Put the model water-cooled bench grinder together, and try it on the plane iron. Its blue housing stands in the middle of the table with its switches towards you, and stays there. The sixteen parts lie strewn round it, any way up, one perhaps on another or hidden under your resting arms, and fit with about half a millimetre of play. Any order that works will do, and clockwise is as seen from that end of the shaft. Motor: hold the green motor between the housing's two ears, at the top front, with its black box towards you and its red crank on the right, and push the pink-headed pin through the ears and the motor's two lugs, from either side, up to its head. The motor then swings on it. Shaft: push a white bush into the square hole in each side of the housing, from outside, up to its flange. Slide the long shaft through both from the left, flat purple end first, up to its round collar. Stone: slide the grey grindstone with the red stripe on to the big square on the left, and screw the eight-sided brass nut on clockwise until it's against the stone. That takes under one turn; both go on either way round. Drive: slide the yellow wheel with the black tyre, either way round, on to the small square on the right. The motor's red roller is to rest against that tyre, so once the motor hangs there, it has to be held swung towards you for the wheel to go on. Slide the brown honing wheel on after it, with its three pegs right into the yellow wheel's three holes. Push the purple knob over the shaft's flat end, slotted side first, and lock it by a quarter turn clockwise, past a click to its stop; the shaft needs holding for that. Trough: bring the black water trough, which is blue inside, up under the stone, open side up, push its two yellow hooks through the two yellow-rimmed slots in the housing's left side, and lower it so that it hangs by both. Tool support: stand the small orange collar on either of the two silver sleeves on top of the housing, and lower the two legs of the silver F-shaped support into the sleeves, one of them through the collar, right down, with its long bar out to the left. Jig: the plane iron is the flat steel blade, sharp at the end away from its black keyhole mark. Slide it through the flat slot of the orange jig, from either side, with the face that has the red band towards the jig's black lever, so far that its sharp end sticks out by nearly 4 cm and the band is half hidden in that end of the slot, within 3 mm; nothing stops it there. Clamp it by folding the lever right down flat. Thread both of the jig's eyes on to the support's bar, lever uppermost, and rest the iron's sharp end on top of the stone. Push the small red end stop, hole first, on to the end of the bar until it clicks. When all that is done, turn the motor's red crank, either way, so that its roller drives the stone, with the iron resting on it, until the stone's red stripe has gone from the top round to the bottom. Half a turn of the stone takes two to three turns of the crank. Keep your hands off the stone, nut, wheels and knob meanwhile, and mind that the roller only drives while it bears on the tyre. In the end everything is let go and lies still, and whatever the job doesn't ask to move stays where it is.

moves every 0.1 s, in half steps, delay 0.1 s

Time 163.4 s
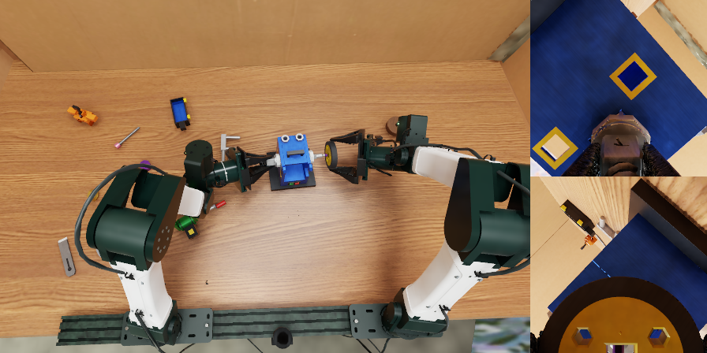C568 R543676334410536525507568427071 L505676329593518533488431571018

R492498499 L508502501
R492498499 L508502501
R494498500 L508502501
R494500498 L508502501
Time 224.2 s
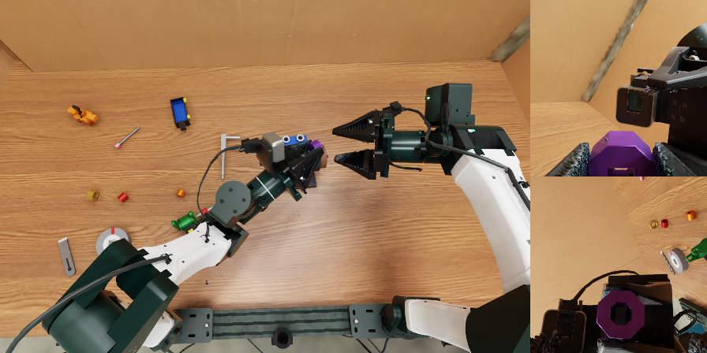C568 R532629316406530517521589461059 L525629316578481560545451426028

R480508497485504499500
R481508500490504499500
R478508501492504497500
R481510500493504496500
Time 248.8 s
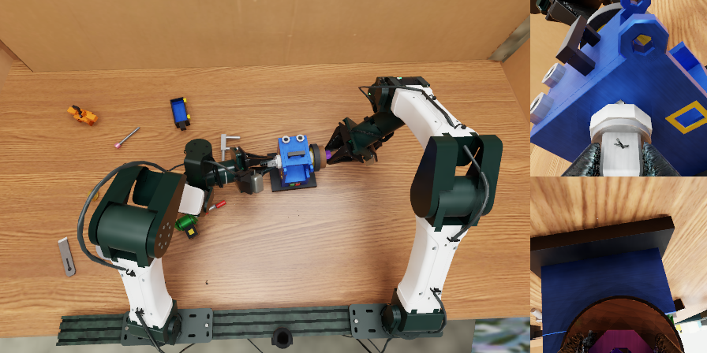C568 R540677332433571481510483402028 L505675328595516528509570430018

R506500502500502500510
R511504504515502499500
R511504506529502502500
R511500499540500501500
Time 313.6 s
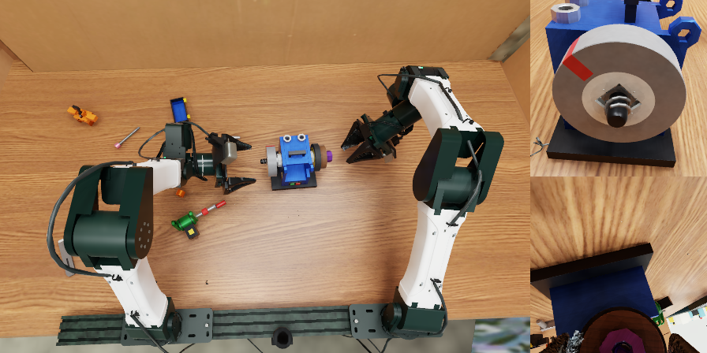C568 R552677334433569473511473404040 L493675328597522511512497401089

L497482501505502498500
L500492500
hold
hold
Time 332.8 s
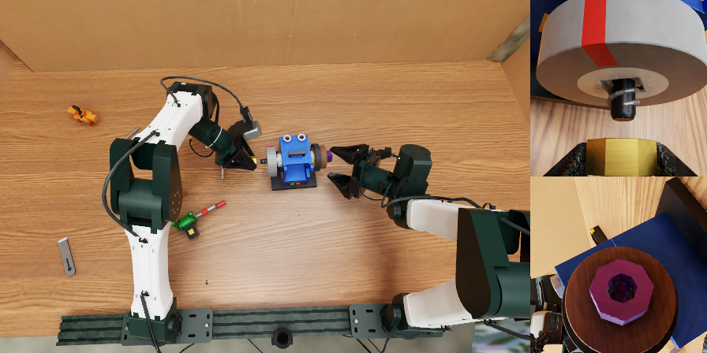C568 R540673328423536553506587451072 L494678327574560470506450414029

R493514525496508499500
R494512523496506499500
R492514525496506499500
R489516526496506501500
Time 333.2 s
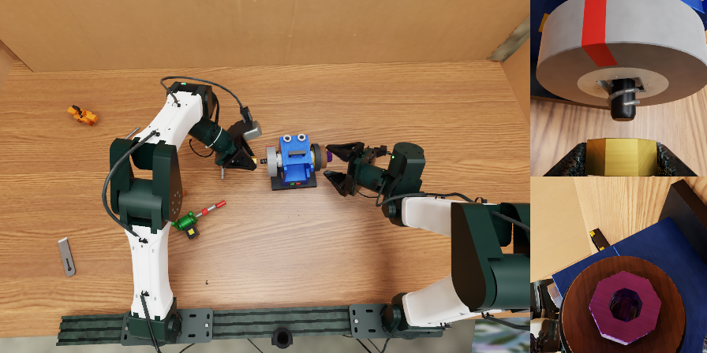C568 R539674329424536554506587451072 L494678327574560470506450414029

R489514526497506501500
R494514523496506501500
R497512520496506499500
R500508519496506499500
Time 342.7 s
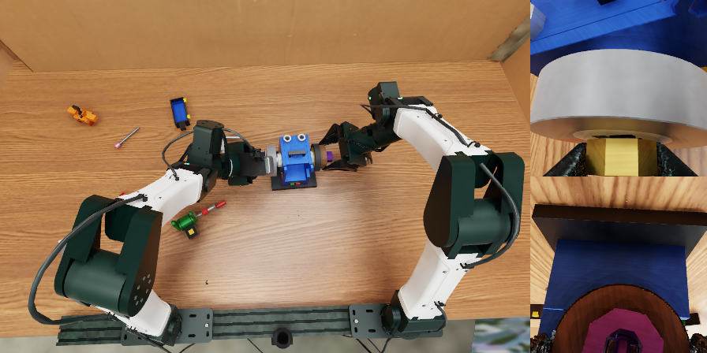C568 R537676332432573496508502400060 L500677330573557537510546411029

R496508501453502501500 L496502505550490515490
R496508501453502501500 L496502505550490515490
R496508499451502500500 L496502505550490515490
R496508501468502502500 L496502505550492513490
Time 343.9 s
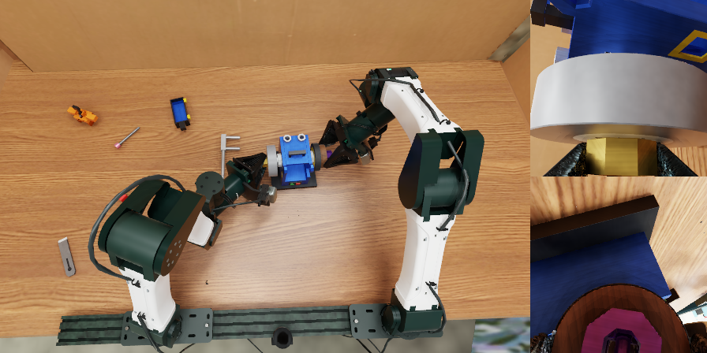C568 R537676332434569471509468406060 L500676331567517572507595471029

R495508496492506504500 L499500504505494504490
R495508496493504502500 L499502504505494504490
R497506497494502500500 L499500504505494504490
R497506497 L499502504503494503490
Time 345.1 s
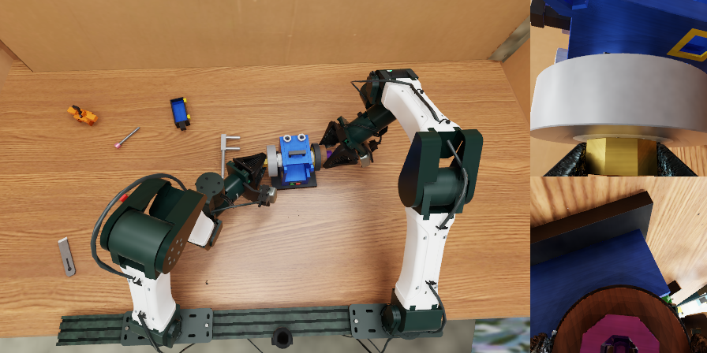C568 R537677332432567470506464407060 L500676331567517572506596473029

L499500504503494503490
L499502504501494503490
L499500504501494503490
L499500502501494503490
L499500504501494503490
R500502500502498501516 L499500504501494503490
R500502500500500500516 L499500504501494503490
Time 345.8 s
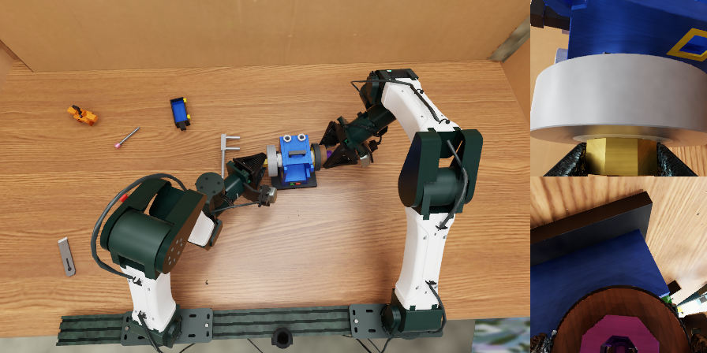C568 R537677332432566469506463407063 L500676331567517573506596473029

R501496503504498501508 L499500502501494503490
R505486504506498500500 L499500502501494503490
R505486504506498500500 L499500502501494503490
R505486504506498500500 L499500502501494503490
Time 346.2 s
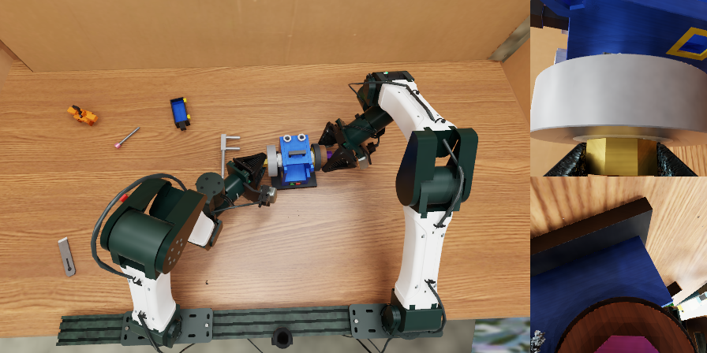C568 R536679331432566468505461408075 L500676331567516573505596473029

R503488503506498500500 L499500502501494503490
R504488501
R502488501
R502490501
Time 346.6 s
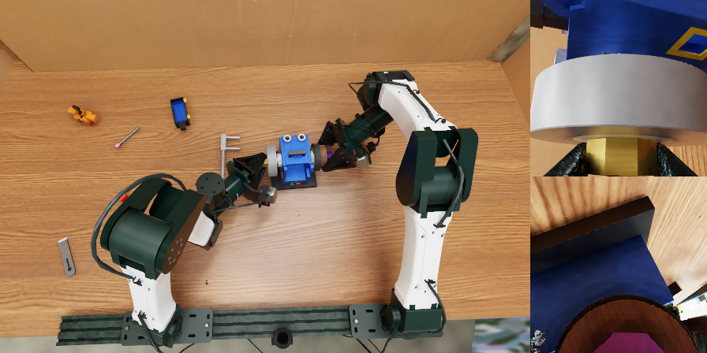C568 R536678331432566468506462408075 L500676331567516573505596474029

R502490501
R502490501
R500492500
R500496500
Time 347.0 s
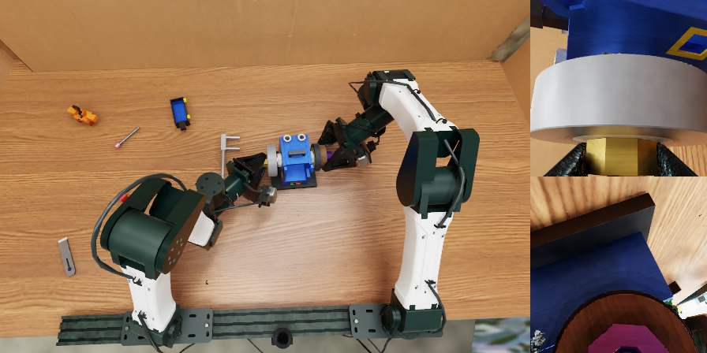C568 R536677332432566469506463407075 L500676331567516573505596474029

hold
hold
R500502500516500501500
R499502502533500503500
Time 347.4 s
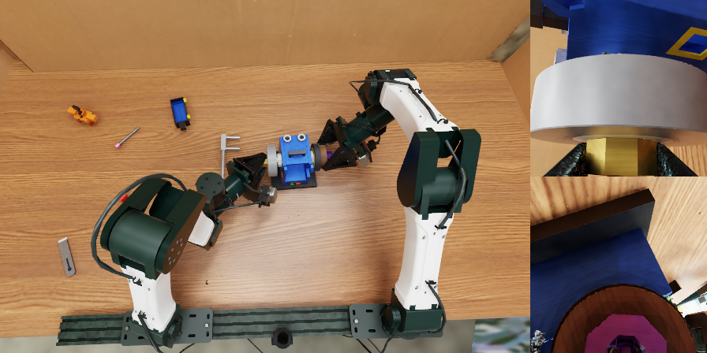C568 R536677332432566470506464407075 L500676331567516573505596474029

R502498494539500503500
R504498489539500505500
R505504487537500504500
R505510487537500504500
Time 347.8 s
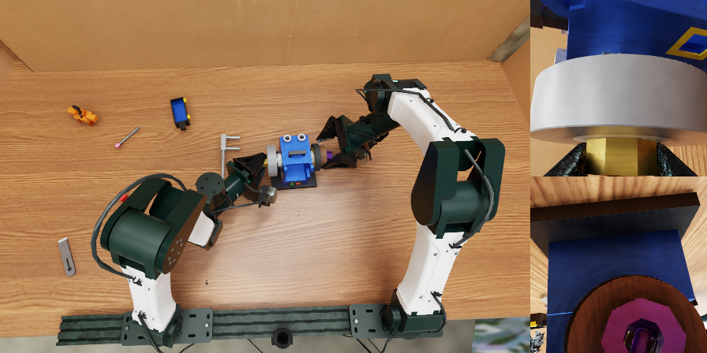C568 R536676334431572489507492401075 L500676331567516573505596474029

R505510487536500506500
R504510489536500506500
R504512489538500507500
R504512489540500507500
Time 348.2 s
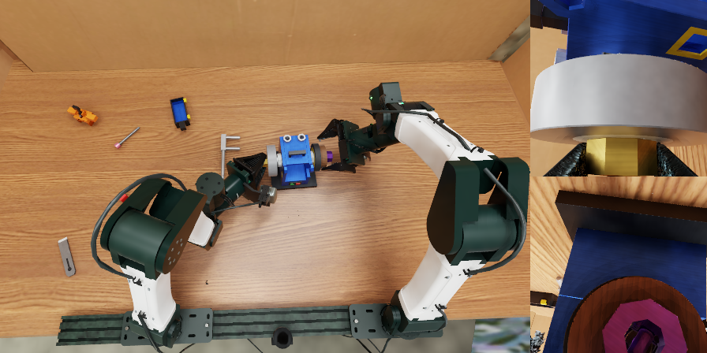C568 R536675334430571508508519402075 L500676331567516573505596474029

R504512489540500507500
R504510489538500507500
R504510489538500507500
R506510489538500507500
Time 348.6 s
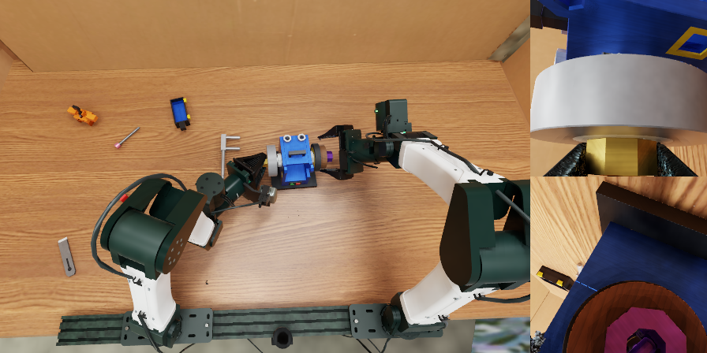C568 R536675334428564527508546412075 L500676331567516573505596474029

R506510489521500505500
R506510489505500504500
R504510489
R504510489
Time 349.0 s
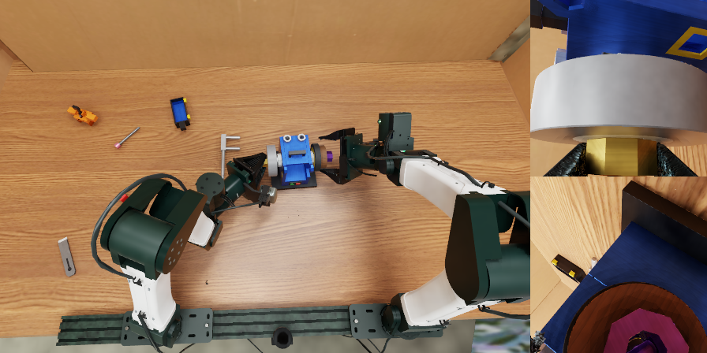C568 R536675334428559536508558419075 L500676331566516573505596474029

R503510491
R503512491
R503510491
R501508492
R499506496
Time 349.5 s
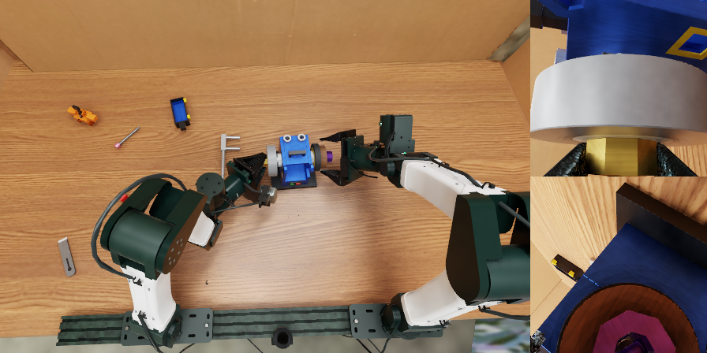C568 R537676333427559536507558419075 L500676331566516573505596474029

R499504497
R500504500
R500504500
R500504500
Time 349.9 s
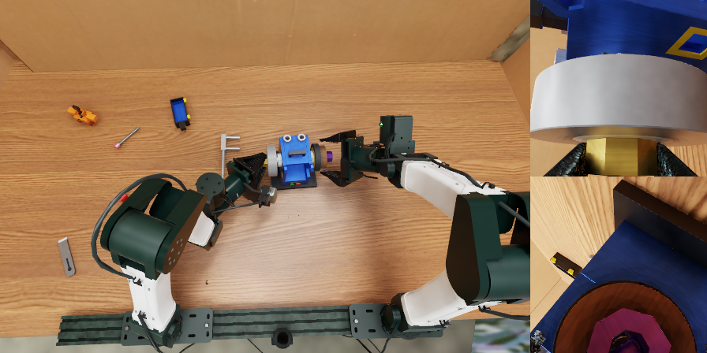C568 R536676333427558535507558419075 L500676331566516573505596474029

R500504500
R500504500
R500504500
R500504500
R500504500
R500504500
R500504500500502500495
R500504500500502500495
R501506498497502501495
R501504498497500501495
R500502500497500501495
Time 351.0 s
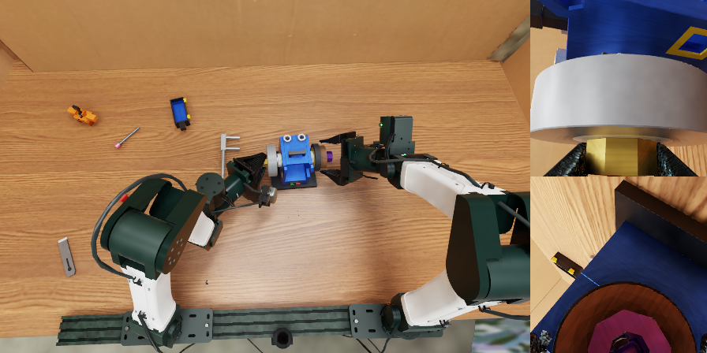C568 R536676333427558536507559419068 L500676331566516573505596474029

R500502500497500501495
R500500500497500501495
R500498500500500500495
R500498500500500500495
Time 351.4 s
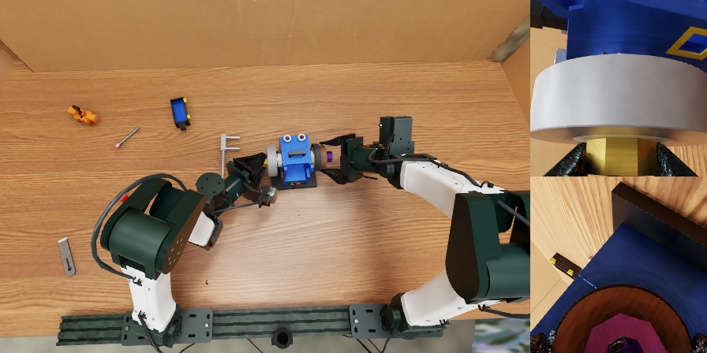C568 R536676333427558535507558419061 L500676331566516573505596474029

R500498500500500500495
R500498500500500500495
R500498500500500500495
R500498500500500500508
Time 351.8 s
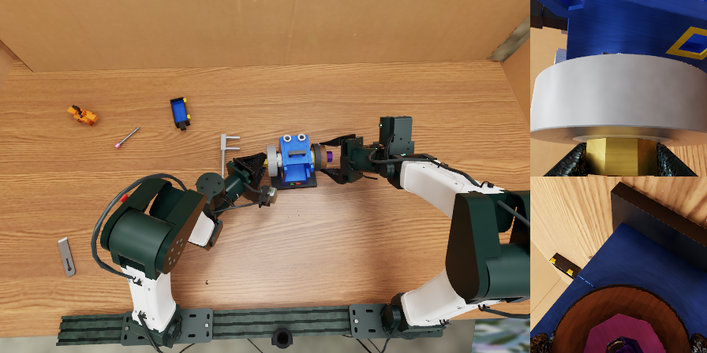C568 R536676333427558535507558419060 L500676331566516573505596474029

hold
hold
hold
R498500499484500499500
R494502498469498498500
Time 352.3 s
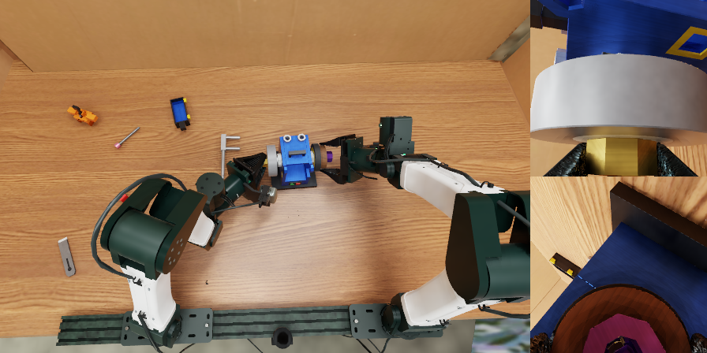C568 R537676332427559535507557418060 L500676331566516573505596474029

R494502500461498497500
R494500500461498497500
R494502500457500496500
R493504502457502496500
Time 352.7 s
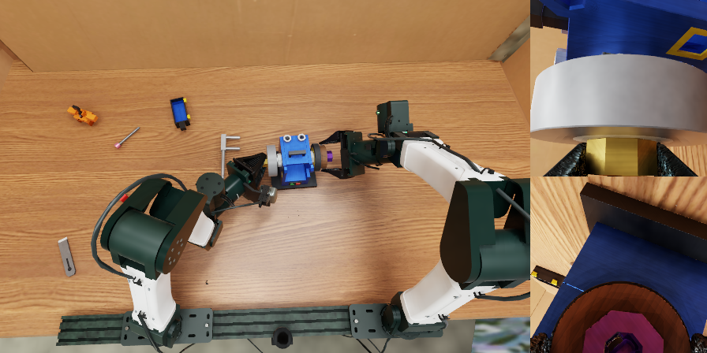C568 R537676332428566520508537407060 L500676331566516573505596474029

R495508502455502495500
R497510503453502495500
R497510503453502495500
R497512501454504493500
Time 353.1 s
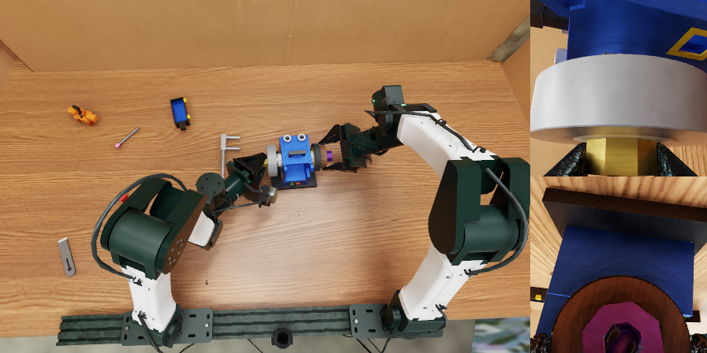C568 R537675332428570502509512401060 L500676331566516573505596473029

R497512501454504493500
R497514501452504492500
R497514501467502491500
R498516499482502492500
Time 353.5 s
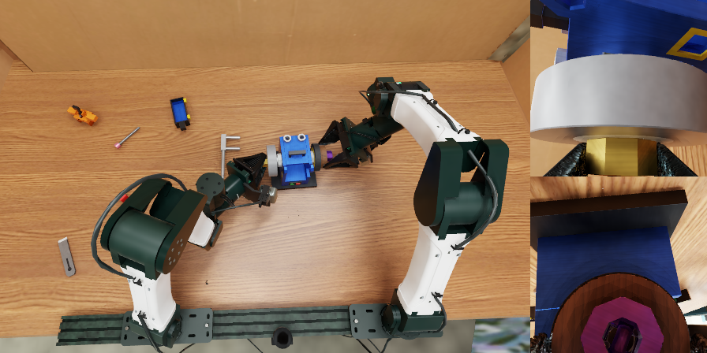C568 R537675332429569486509489401060 L500676331566516573505596473029

R498516499492502493500
R498514499492502493500
R498514499492502493500
R498514499492502493500
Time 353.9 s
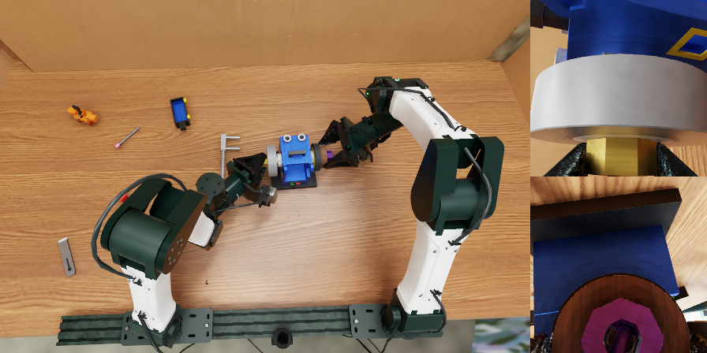C568 R537675332429568483509484402060 L500676331566516573505596473029

R498514499494502494500
R498514499494502494500
R498514499496502494500
R498512499
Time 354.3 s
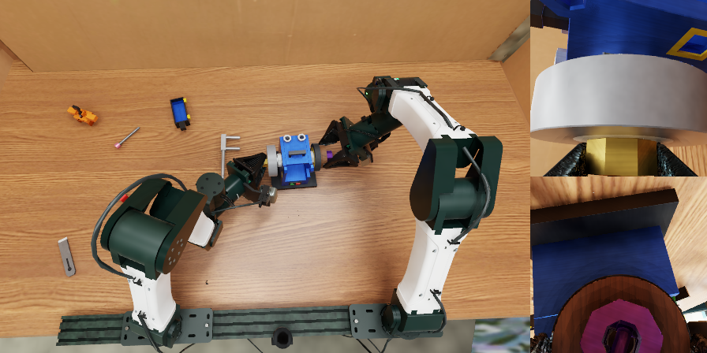C568 R537675332430569482507482402060 L500676331566516573505596473029

R498512499
R497510497
R497508497
R497508497
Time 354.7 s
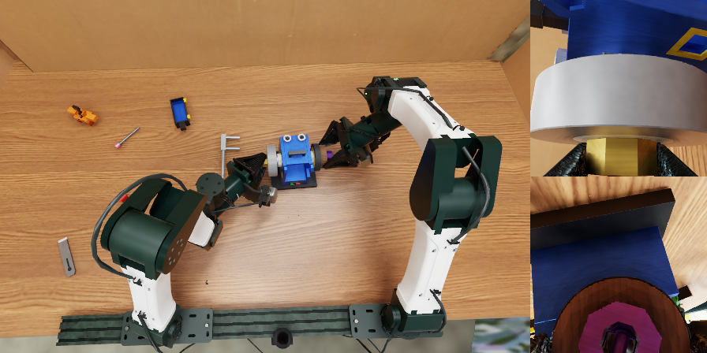C568 R537675332430569482505480402060 L500676331566516573505596474029

R497508497
R497508497
R497508497
R497508497
R497508497
R496508499
R497508497
R500504500502498501516
R506500502500502500516
R505494504504500501509
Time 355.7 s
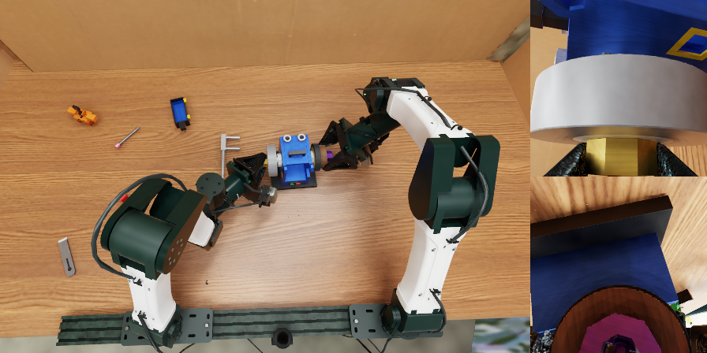C568 R537677331432570480504477403071 L500676331566516573505596474029

R506484508509498503500
R504482508513496505500
R503482510513496506500
R503480510513496506500
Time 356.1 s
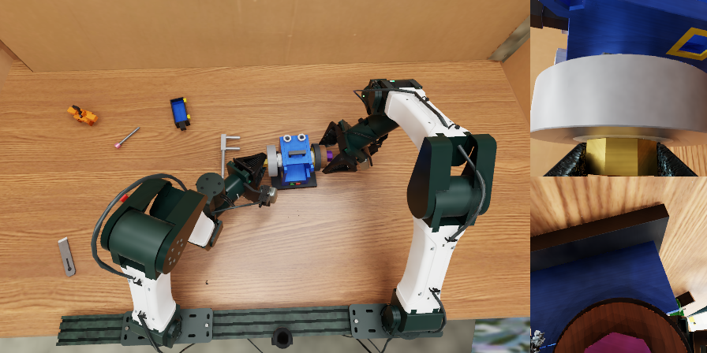C568 R537678331432571480503474403076 L500676331566516573505596474029

R503480510513496506500
R501482509513496506500
R499482508511496506500
R500482506509498505500
R500482506507500504500
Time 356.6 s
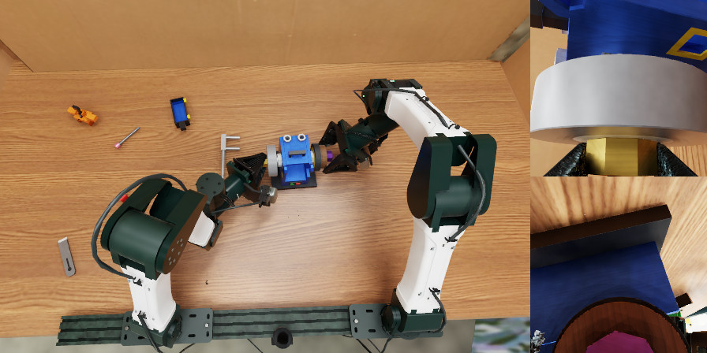C568 R537678331432570480505477403076 L500676331566516573505596474029

R501484504505502504500
R501486503
R502488501
R500490500
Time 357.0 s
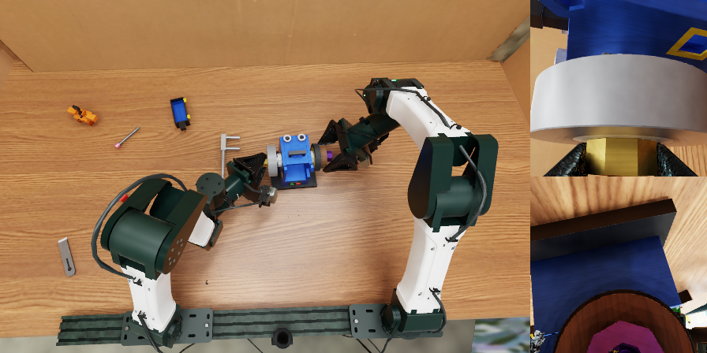C568 R537677332431570481505479402076 L500676331566516573505596474029

R501496498
hold
R499504496
R499504496
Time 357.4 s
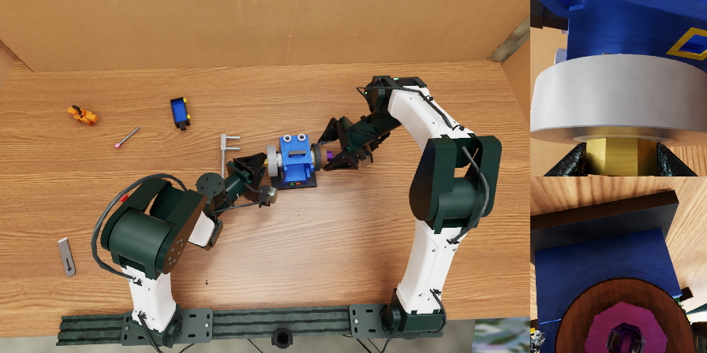C568 R537676332430570482505480402076 L500676331566516573505596474029

R499504496
R500504494
R499502496
hold
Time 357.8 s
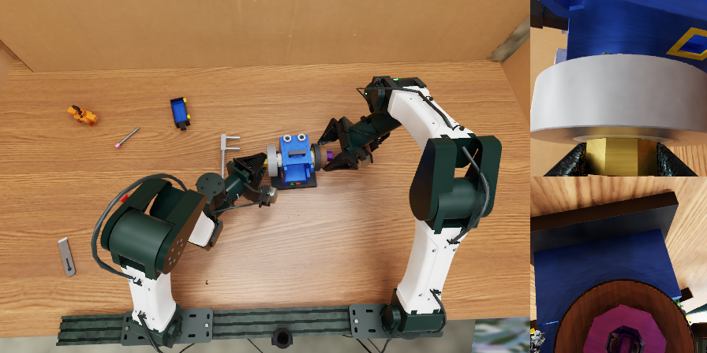C568 R537676332430570482505480402076 L500676331566516573505596474029

hold
hold
R500500500515500501500
R499502502533500503500
R501496498541498504500
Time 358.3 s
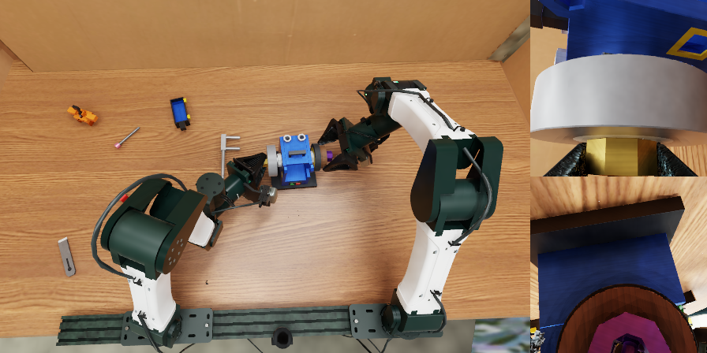C568 R537677333430570487505486401076 L500676331566516573505596474029

R500492494541498504500
R500496494539498505500
R501500492539500505500
R501502492539500505500
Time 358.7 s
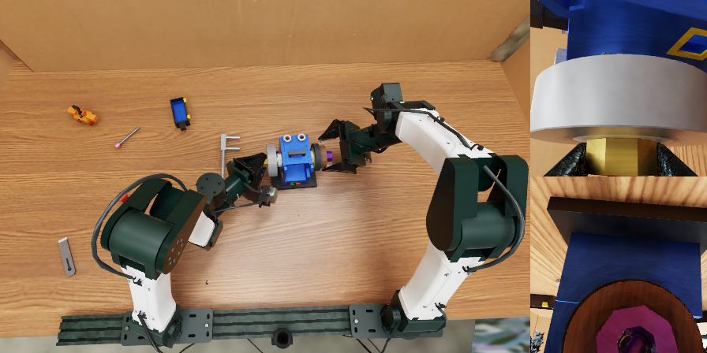C568 R537676333429570506506515401076 L500676331566516573505596474029

R501502490539498505500
R501502492539498505500
R503504492539498505500
R501504492537498504500
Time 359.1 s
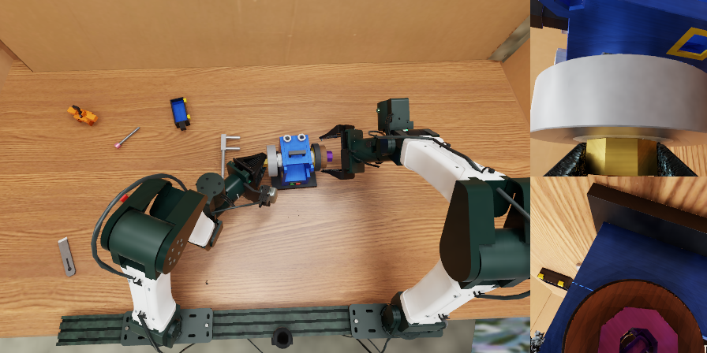C568 R537675333428565523505538408076 L500676331566516573505596474029

R501506490537500504500
R501506492539500505500
R501508490537500504500
R501510490520500503500
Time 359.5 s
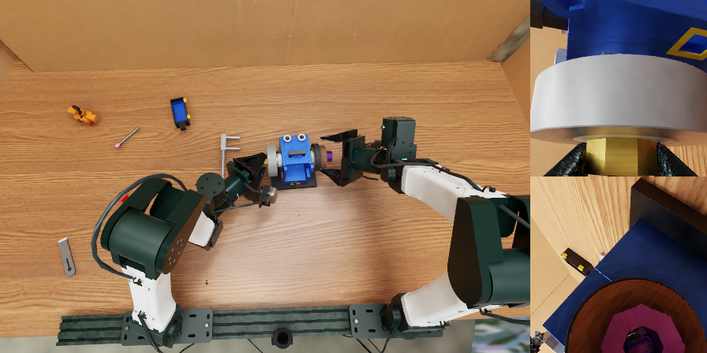C568 R537674333426554540505563422076 L500676331566516573505596474029

R503510491
R503506499
hold
hold
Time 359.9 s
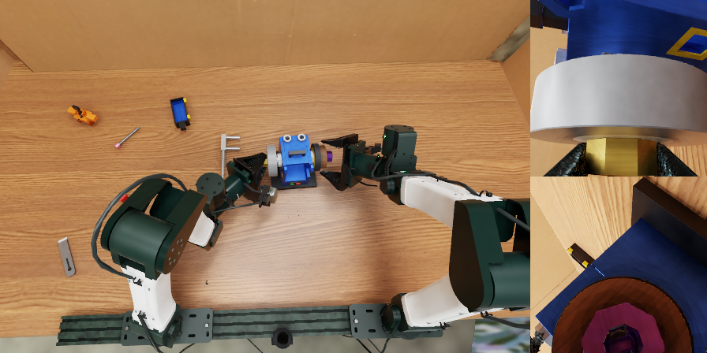C568 R537675332425550544504569428076 L500676331566516573505596474029

hold
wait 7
R500504500498498499495
R500504500498498499495
R499502502498500499495
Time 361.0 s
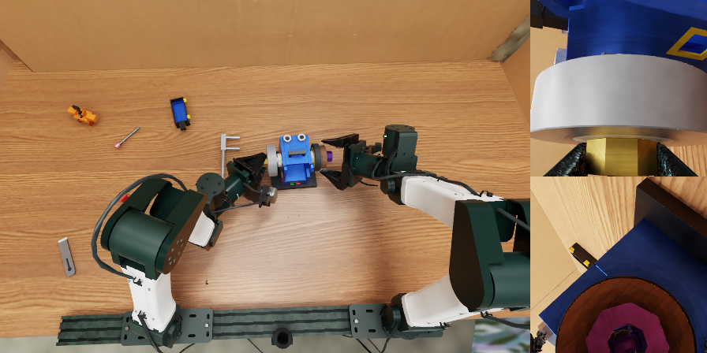C568 R537675332425549545503570428074 L500676331566516573505596474029

R499502502498500499495
R499502502500500500495
R499500502500500500495
R499498502501500498495
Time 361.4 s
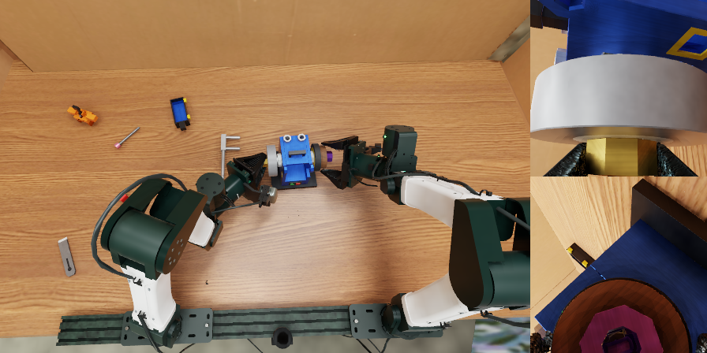C568 R537676332425550544504569428066 L500676331566516573505596474029

R499498502501500498495
R499496504503500499495
R499498502503500499495
R499498502500500500495
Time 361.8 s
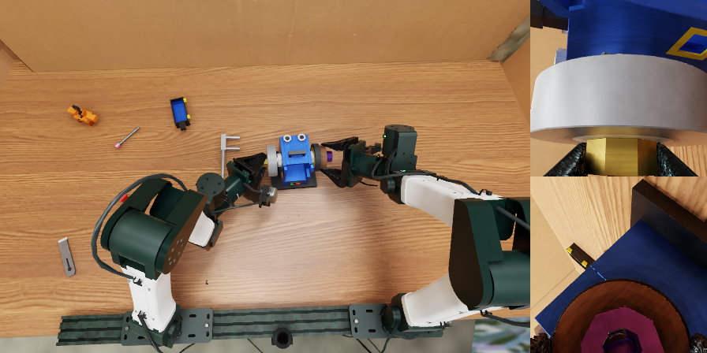C568 R537676332425550544504569428060 L500676331566516573505596474029

R499498502500500500495
R499498502500500500508
hold
hold
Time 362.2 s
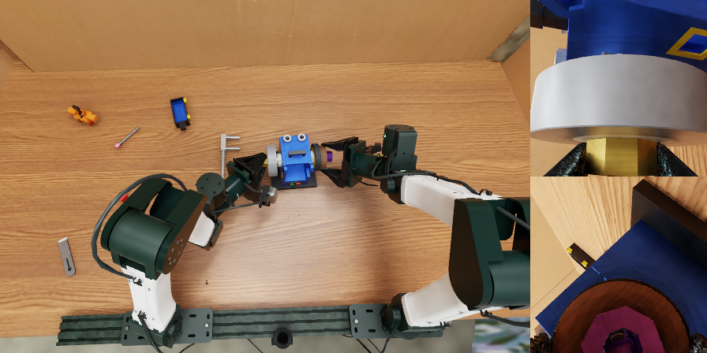C568 R537676332425550544504569428060 L500676331566516573505596474029

hold
R498500499485500499500
R494502498469498498500
R496502501463498496500
R497502501461500497500
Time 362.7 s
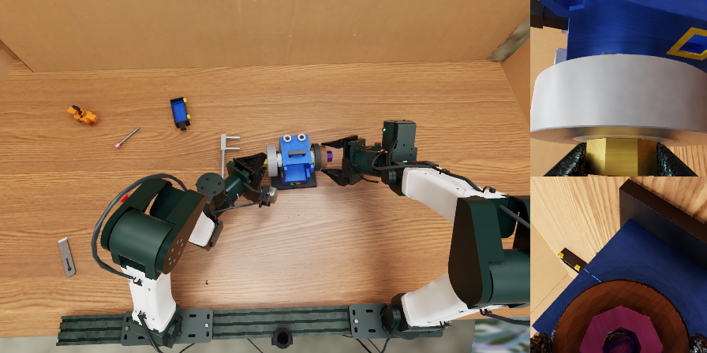C568 R537676332426556537506560420060 L500676331566516573505596474029

R497502501456502498500
R497504501456504500500
R497502503456506500500
R497502503454506499500
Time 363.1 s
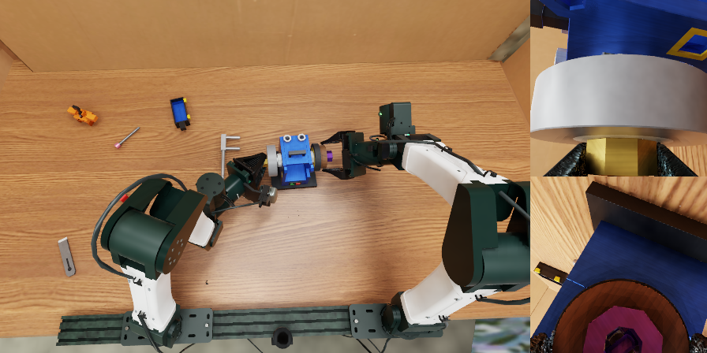C568 R537676332427565522508540409060 L500676331566516573505596474029

R497502503452506498500
R497504503453506496500
R497504503454506497500
R497504503454506497500
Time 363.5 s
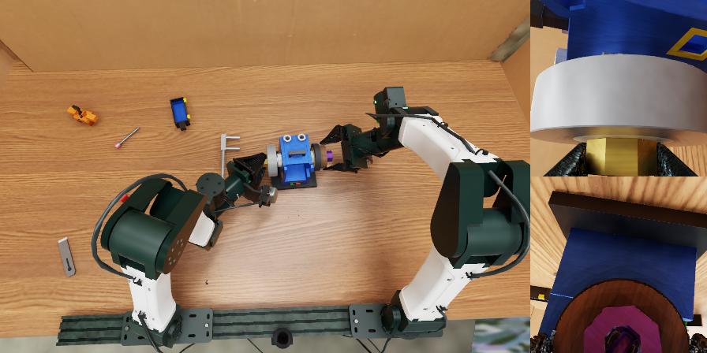C568 R537676332429570504509515401060 L500676331566516573505596474029

R497504503469506498500
R495506502482506498500
R495504502490506499500
R495504502492506499500
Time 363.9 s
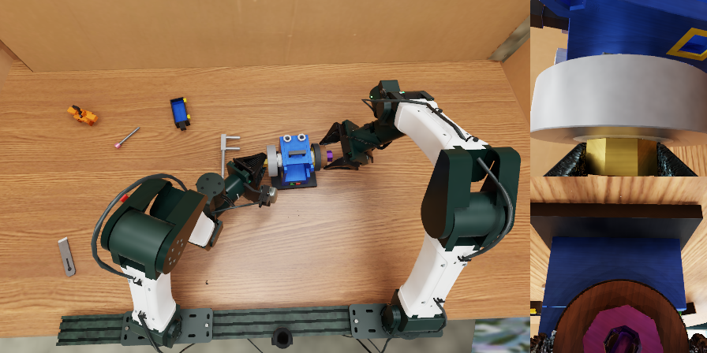C568 R537676332430571495509501400060 L500676331566516573505596474029

R495504502493506502500
R495504502493506502500
R496504501491506501500
R496504501493506502500
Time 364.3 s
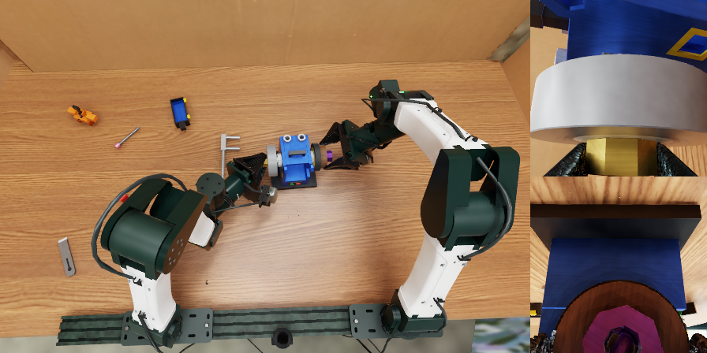C568 R537676332430571494508500400060 L500676331566516573505596474029

R496504501496506501500
R496502499
R496502499
R496502499
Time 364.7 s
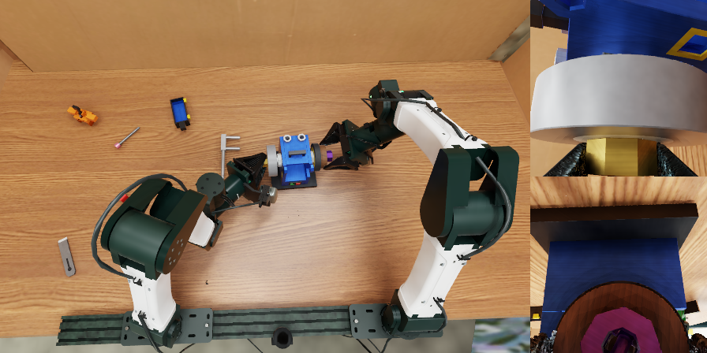C568 R537676332430571494506497400060 L500676331566516573505596474029

R496502499
R496502499
R496502499
R496502499
